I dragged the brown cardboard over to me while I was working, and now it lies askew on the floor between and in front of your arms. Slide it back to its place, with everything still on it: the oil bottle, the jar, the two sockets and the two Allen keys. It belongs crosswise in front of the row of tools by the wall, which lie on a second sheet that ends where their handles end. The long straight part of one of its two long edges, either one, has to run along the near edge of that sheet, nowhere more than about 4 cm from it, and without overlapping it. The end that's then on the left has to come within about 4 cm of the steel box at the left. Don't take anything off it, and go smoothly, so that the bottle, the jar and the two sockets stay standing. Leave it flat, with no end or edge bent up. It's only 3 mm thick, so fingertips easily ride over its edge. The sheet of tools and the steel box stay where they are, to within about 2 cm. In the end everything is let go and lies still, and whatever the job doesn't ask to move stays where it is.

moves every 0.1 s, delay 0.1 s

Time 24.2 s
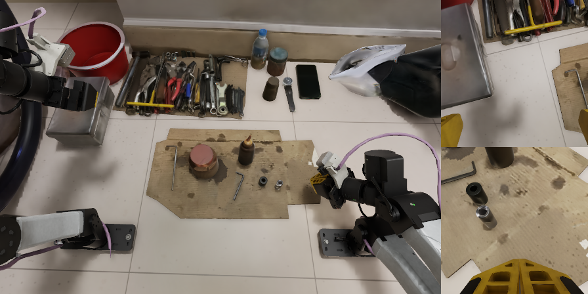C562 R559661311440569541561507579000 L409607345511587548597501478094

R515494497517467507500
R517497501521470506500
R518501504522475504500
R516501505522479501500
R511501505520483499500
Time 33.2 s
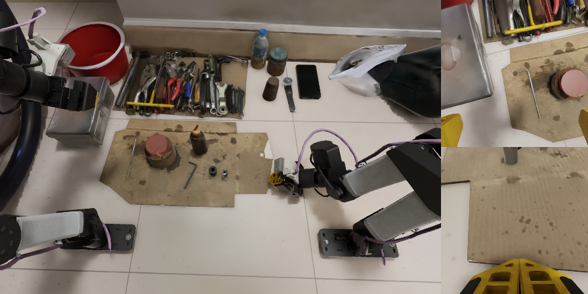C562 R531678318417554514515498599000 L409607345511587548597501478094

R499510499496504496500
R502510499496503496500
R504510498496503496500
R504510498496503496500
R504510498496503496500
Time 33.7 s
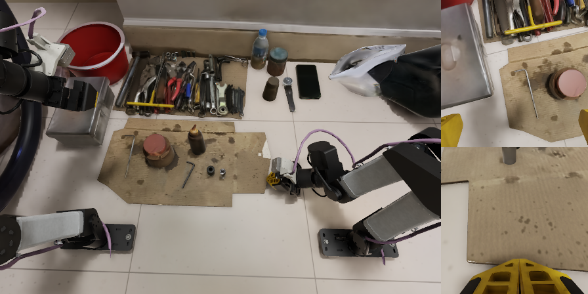C562 R530678318417554515516497599000 L409607345511587548597501478094

R504510498495502496500
R505510497495502496500
R505510497496502496500
R504510498496502496500
R504510498496502496500
R504510498496502496500
R504510498496502496500
R504510498496502496500
R508504497496502496500
R512499497496502496500
R517486497496502496500
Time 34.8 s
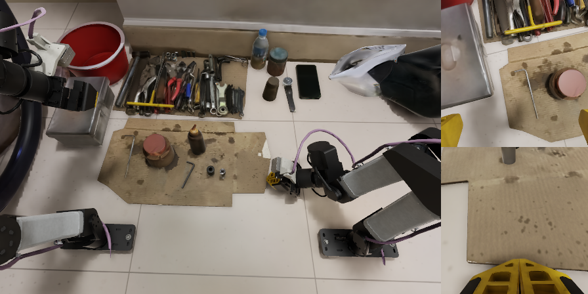C562 R530678318418555515517498599000 L409607345511587548597501478094

R520473498497501498500
R516456501499500500540
R510446502499498501540
R504449498497496502540
R503456494495495502540
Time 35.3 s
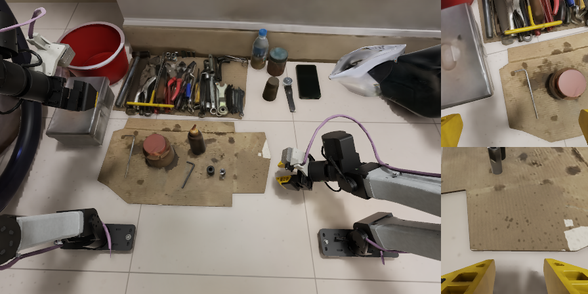C562 R536665321422559520522496597042 L409607345511587548597501478094

R502470491494495502540
R501475492495496503530
R499481494498496504514
R497483497500497505506
R496484500502497506500
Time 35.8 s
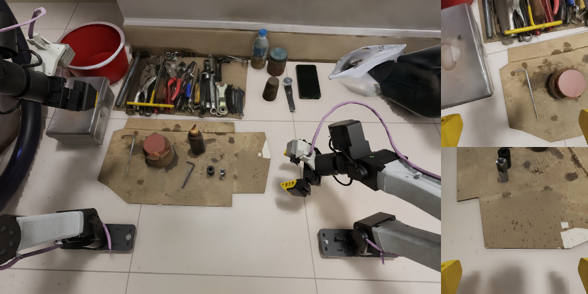C562 R538658319424563515521502598094 L409607345511587548597501478094

R495483503504497506500
R494482505505497507500
R494481505505497507500
R494483505505497506500
R495487504504498505500
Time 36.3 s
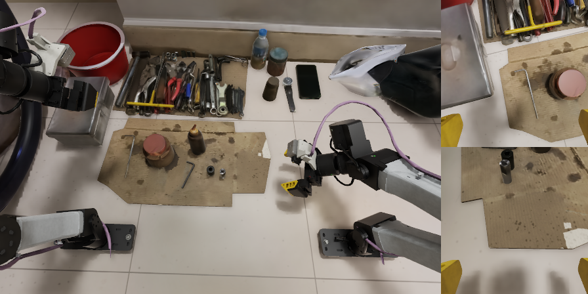C562 R538656319422561514520503598094 L409607345511587548597501478094

R497493502502499503500
R499498501
hold
hold
hold
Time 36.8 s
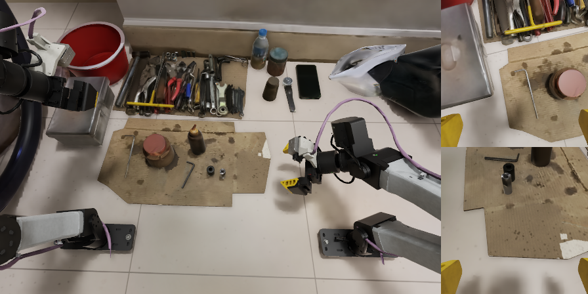C562 R537653319420558514518501598094 L409607345511587548597501478094

hold
hold
hold
hold
hold
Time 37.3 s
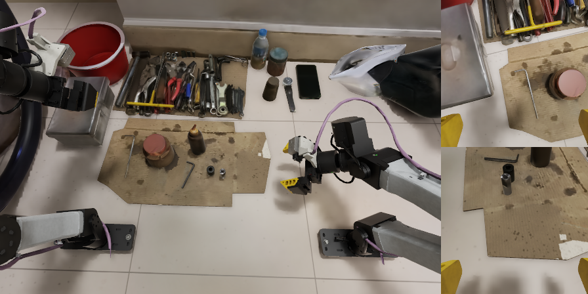C562 R537653319420558514518501598094 L409607345511587548597501478094

hold
hold
hold
hold
hold
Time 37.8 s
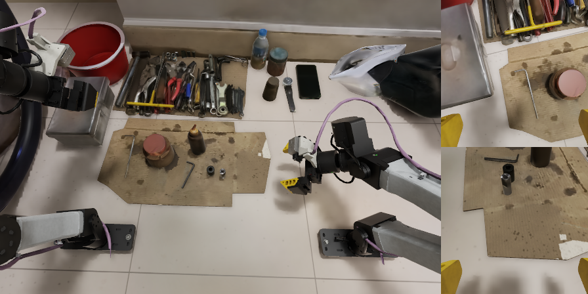C562 R537653319420558514518501598094 L409607345511587548597501478094

hold
hold
hold
hold
hold
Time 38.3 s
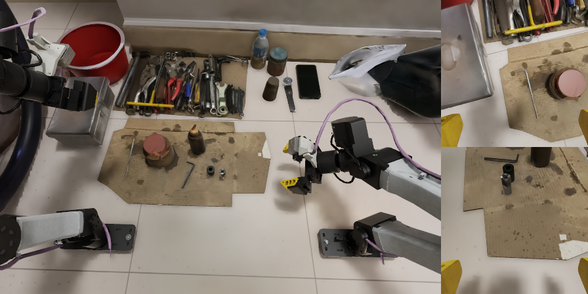C562 R537653319420558514518501598094 L409607345511587548597501478094

done
